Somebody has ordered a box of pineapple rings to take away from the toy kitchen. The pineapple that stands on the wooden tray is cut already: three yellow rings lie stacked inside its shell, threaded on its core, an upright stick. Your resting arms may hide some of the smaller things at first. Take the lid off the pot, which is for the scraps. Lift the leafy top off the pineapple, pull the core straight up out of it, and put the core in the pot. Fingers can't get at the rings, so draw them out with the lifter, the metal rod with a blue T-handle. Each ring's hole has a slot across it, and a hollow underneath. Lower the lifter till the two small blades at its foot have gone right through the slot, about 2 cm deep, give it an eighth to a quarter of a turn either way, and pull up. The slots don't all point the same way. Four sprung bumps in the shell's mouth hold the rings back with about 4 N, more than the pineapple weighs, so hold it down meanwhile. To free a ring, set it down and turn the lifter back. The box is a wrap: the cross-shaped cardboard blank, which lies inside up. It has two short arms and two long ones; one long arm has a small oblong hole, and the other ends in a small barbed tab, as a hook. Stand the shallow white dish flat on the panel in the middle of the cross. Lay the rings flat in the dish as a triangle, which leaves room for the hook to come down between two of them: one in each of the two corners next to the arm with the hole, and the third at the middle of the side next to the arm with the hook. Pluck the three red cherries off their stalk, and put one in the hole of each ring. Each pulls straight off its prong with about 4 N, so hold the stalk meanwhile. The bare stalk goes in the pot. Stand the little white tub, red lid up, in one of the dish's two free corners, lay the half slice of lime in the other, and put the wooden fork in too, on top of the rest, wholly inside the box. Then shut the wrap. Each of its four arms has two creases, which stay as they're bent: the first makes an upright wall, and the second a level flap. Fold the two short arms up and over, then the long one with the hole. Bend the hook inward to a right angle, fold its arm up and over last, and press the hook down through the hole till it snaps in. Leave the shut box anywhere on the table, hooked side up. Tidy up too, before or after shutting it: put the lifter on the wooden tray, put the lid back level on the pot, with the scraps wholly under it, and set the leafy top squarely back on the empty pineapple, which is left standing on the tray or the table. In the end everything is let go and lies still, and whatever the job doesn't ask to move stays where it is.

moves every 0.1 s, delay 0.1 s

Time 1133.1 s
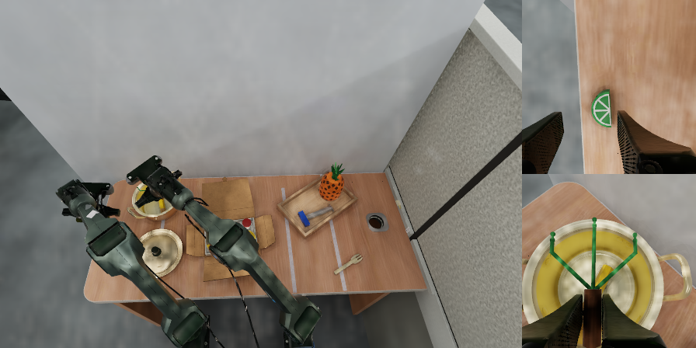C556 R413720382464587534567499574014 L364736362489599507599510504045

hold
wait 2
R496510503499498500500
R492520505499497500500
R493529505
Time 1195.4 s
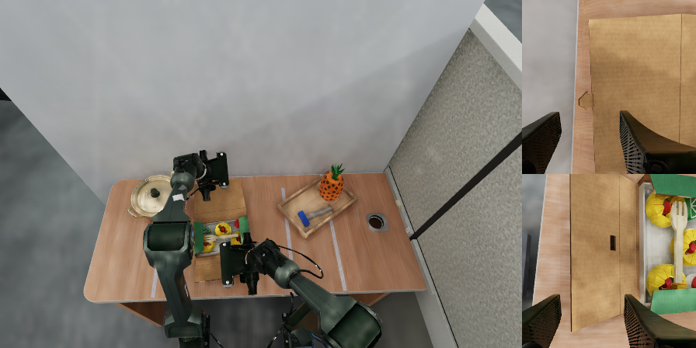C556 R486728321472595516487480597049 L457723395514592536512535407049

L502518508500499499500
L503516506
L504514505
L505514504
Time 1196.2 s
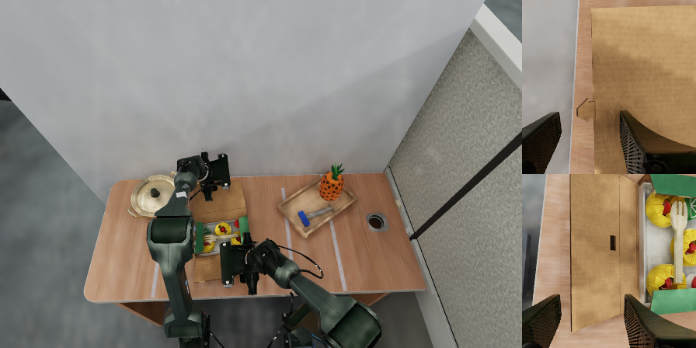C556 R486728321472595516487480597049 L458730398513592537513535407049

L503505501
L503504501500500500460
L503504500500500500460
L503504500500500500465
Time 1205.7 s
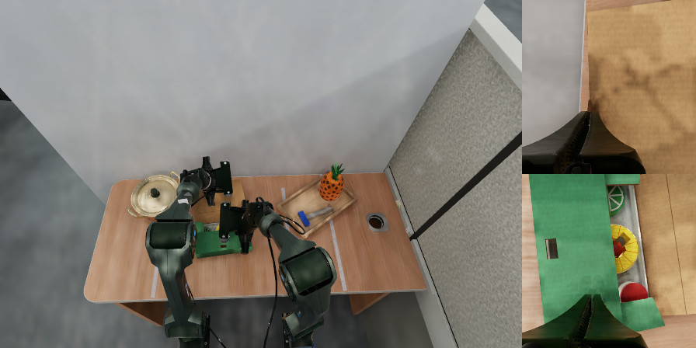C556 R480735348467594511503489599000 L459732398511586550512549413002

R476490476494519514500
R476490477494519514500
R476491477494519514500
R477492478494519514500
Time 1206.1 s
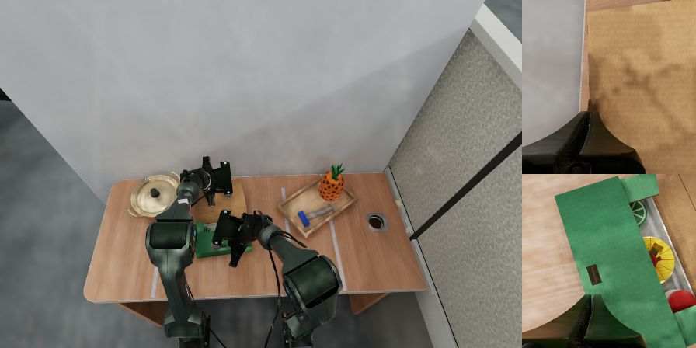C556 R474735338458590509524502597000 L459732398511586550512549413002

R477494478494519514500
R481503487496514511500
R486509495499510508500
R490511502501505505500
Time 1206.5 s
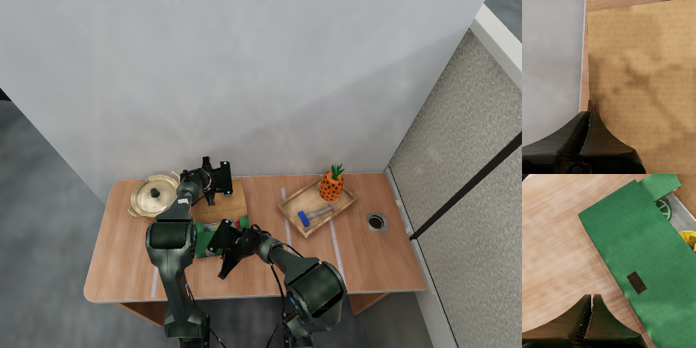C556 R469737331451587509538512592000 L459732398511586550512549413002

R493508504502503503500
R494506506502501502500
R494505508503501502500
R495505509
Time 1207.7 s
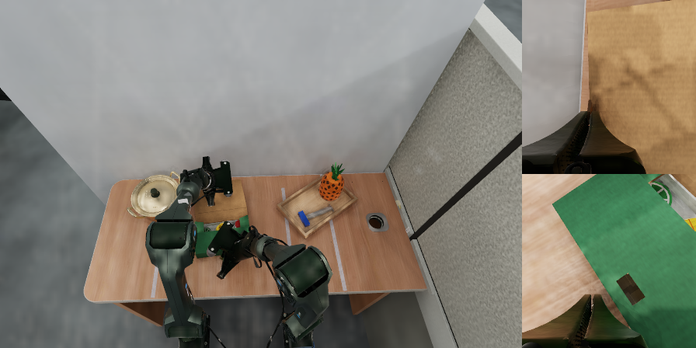C556 R468746334450586511541513590000 L459732398511586550512549413002

R494492509
R495492508
R495493508
R496494506
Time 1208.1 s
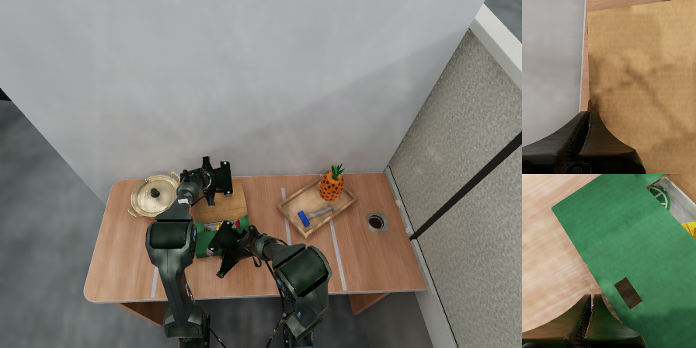C556 R468745335449585512541512590000 L459732398511586550512549413002

R497495504
R498497502
R499498502
R499498501
R499498501
R499498501
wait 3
L500501499500500500540
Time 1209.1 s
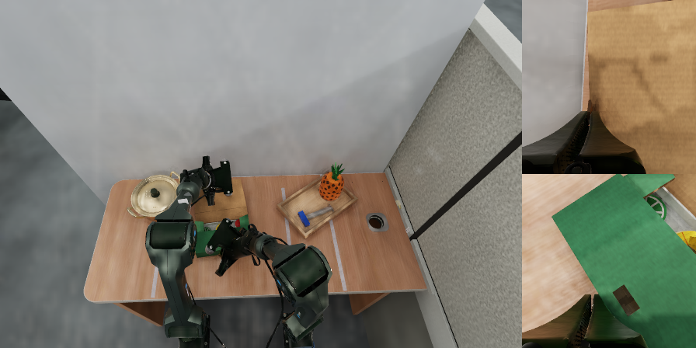C556 R467744336448585513541512590000 L459732399511586550512549414002

L500501499500500500540
L500502499499500500540
L500502499499500500540
L500502499499500500529
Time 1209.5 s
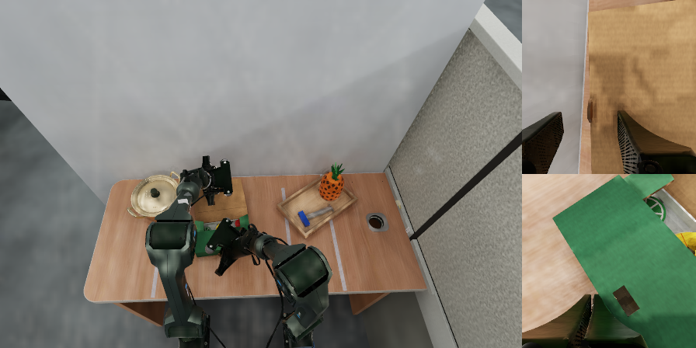C556 R467744336448584513542512590000 L459731399511585551513549414061

L500502499499500500514
L500502499
L500502499
hold
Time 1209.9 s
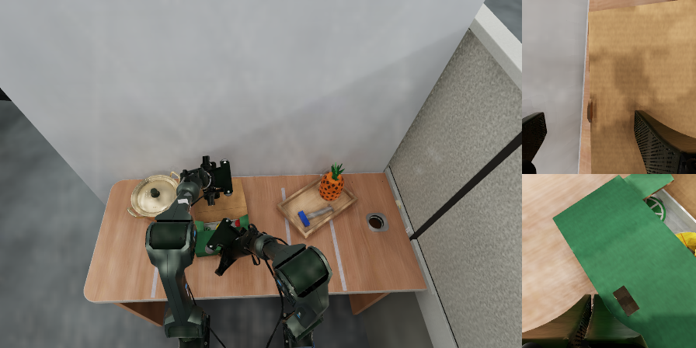C556 R467744336448584513542512590000 L459731399511586550513549414074

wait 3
L497505496495500501500
L494508493491499503500
L490512488484498504500
L487516484479496505500
L487515481479496505500
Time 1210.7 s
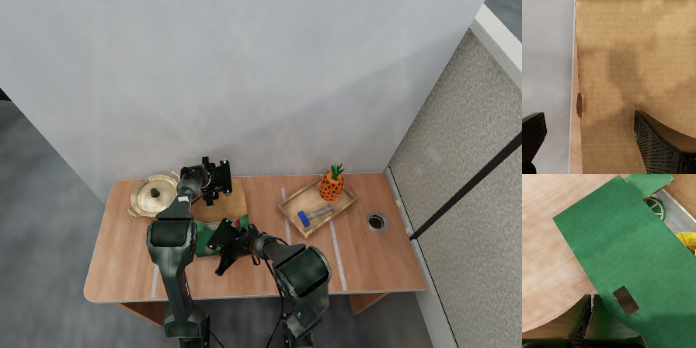C556 R467744336448584513542512590000 L457734396508592538513537408074

L488513480481497505500
L492507480487498503500
L496501481492499502500
L499491480495499501500
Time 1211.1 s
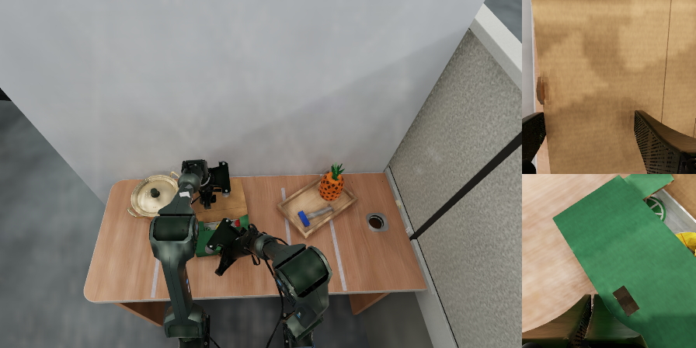C556 R467744336448584513541512590000 L454736391503597524514523404074

L501483476496500500500
L503478469495500500500
L504478465494500500500
L506479460494500500495
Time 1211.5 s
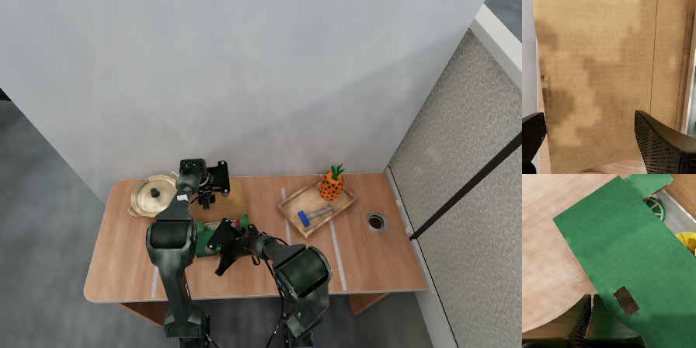C556 R467744336448584513541512590000 L455729386503597524515523404074

L507480455493501500495
L505486468495501500500
R511494495 L505485469497500500489
R522488491 L505485466498500500489
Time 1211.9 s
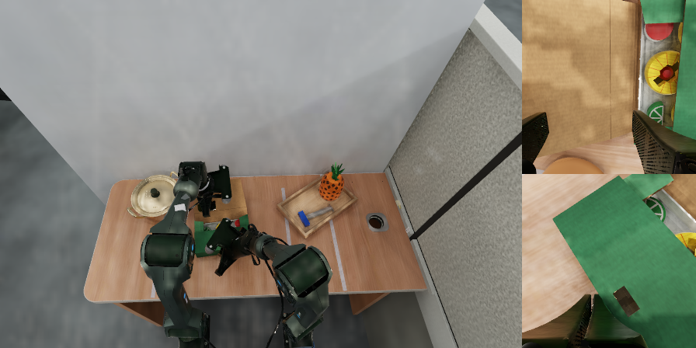C556 R467743336448584514541511590000 L457722374504598518515517403066

R521490491 L504489471498500500494
R526491491498501499540 L504493472
R533491493498502498540 L504496472
R539488495499503498538 L505497468498500500500
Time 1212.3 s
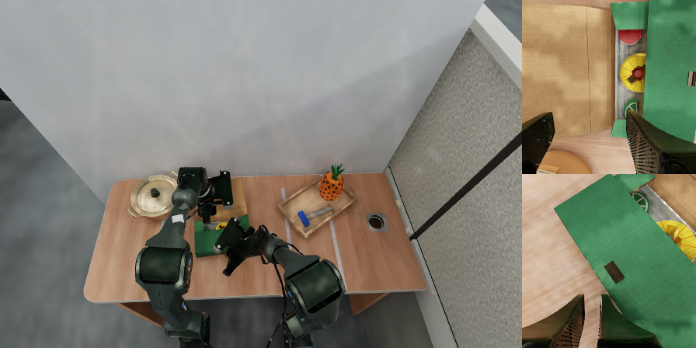C556 R476738336449584516543509590031 L459718365504599517515516402060

R528493495499501498519 L504498477
R529494497499501498506 L503500478498500500500
R533494500500503498500 L503502476
R540492502500504497500 L504504472497500500500
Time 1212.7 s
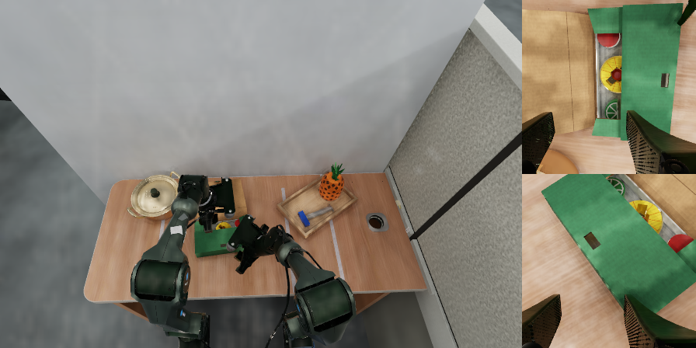C556 R485735337451585519546507588049 L461717359504599516515516402060

R529495500 L503504478
R529494500500502498500 L504507479497500499500
R533492503501502498500 L505510476496500499500
R537490505502503498500 L506512474495501499500
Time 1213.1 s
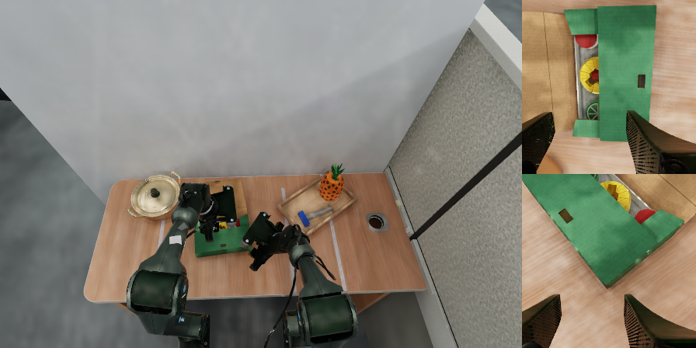C556 R499733339455586523552504585049 L462719351504599513515512402060

R527492504 L505510480496500499500
R523493504501501499500 L506513481495500499500
R520493503501501499500 L506515481494500498500
R519493503 L507517481494500498500
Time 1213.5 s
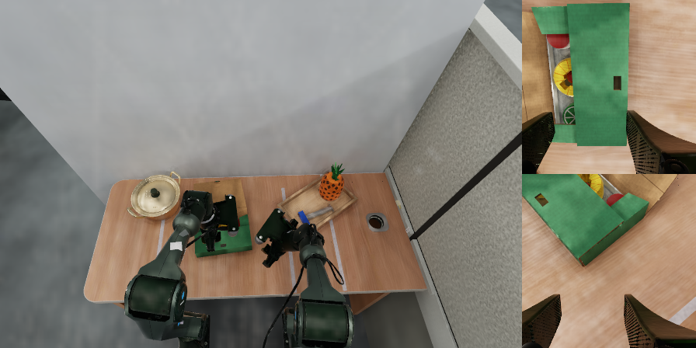C556 R508730341457586527555501584049 L464722344504600507514506401060

R514494502501500499500 L506513486495500498500
R507496501 L506512490496500498500
R503498499 L505511493497499498500
L504512493496499499500
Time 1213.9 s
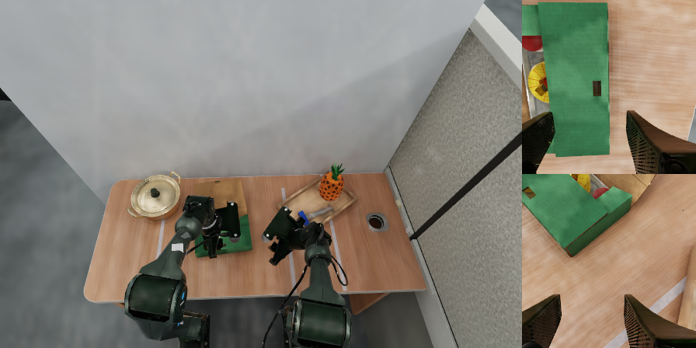C556 R511729342459587528556500583049 L465725341505600502514502401060

L504512494496499499500
R499499499 L504512494496500499500
L504512494496500499500
L504512494496500499500
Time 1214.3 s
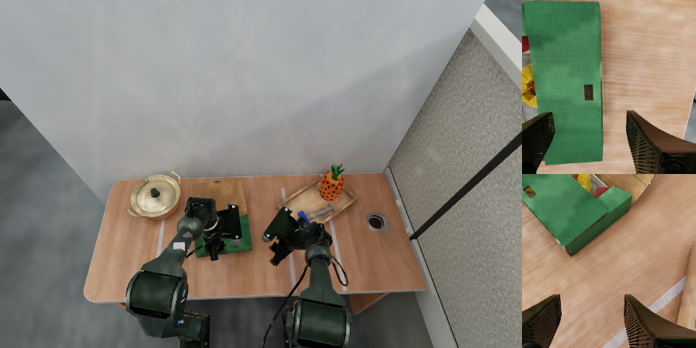C556 R512729341459587528555500583049 L466728339505600498514498401060

L503509496
L502507497
L502505498
L502505498
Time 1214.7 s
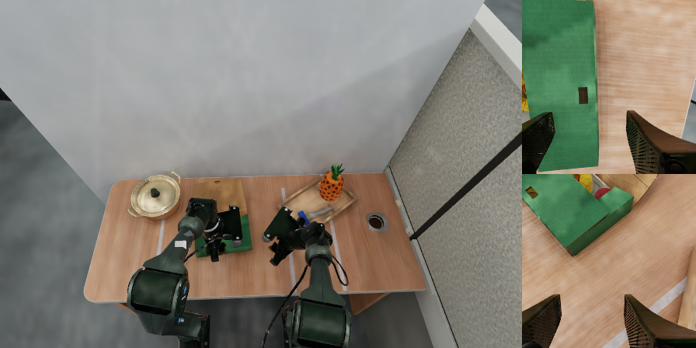C556 R512729341458587528555500584049 L466729338506600496515496401060

L502504498
L502504498
L502504499
L501502499
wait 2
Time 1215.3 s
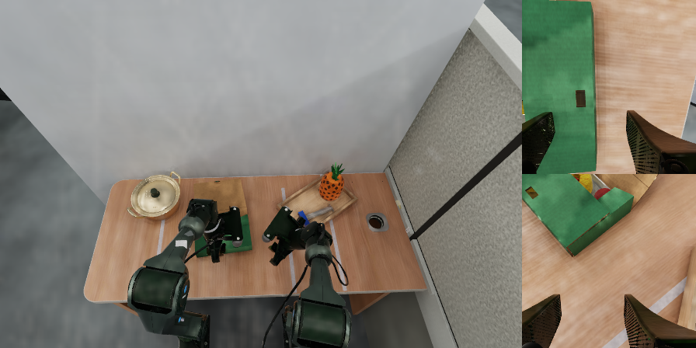C556 R512729341458587528555500584049 L467730338506600496515495401060

hold
L497495511502499499500
L495491523504499499500
R491503499500499501460 L493486535506499499500
R481505497499498501460 L491483542507499500500
R477507496499498501465 L490483540507499500500
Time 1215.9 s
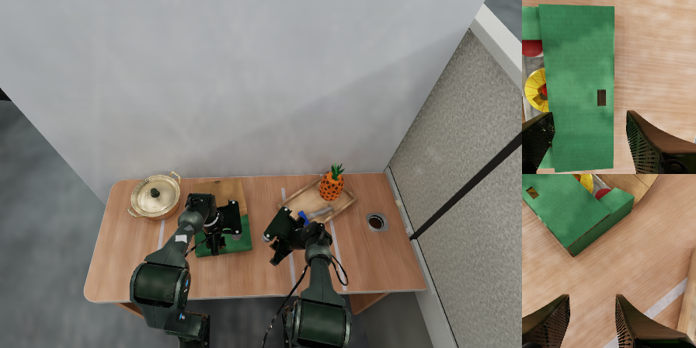C556 R509729341457587526552500585015 L466728347508600502516500401060

R469511495497499502484 L489485537506499501500
R464514494497499503500 L488487535505500501500
R459516493497499503500 L487487536504500502500
R470513495497501503500 L489490526503501502500
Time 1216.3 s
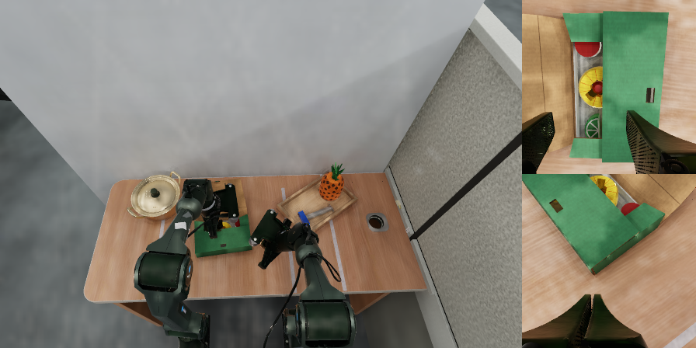C556 R500731339455586523548502587000 L464724358508599508517507402060

R470512495497501502500 L489491526503501502500
R467513495497500502500 L488492529503501502500
R461515493497499503500 L487491534504500502500
R471513494497500502500 L488492526503500502500
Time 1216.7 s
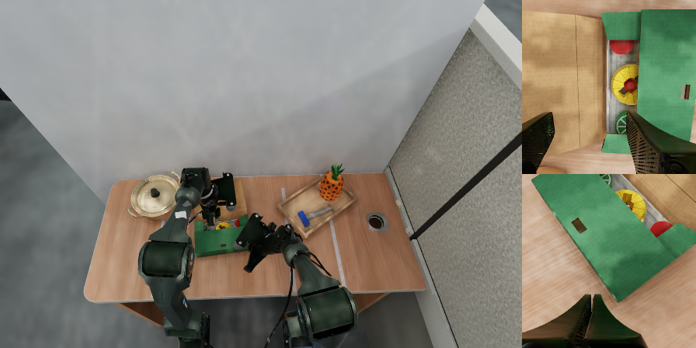C556 R488735337452586519545505589000 L462722368507599512516511402060

R470513494497501502500 L488493527502501502500
R468514494497500502500 L488494530502501503500
R466514494497500502500 L487494531503501503500
R471511497 L488495526503501502500
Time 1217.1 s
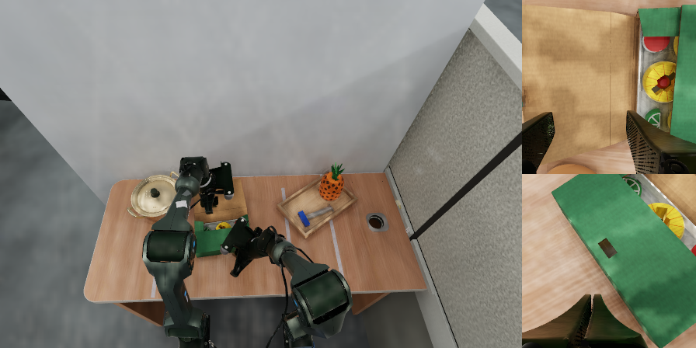C556 R476739333450585514543511590000 L459721379506599516515515402060

R477508501500500501500 L488495522502501502500
R482507503 L489496519
R486506503500500501500 L490496516501501502500
R488505503 L491496513
